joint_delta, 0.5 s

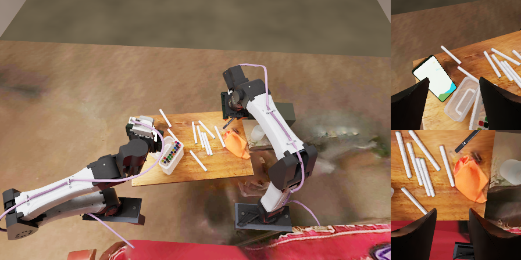R joints 26 102 104 -70 7 17, 343 -156 215, 38 5 -92, 12 -99 -1, 45. L joints -59 49 42 -14 -49 -13, 242 146 253, 96 -14 -24, -16 -98 -6, 71. Camera -116 -26 954, 47 2 -88, 5 -100 1

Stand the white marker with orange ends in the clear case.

R547596561533509538479 L673431580349743542512
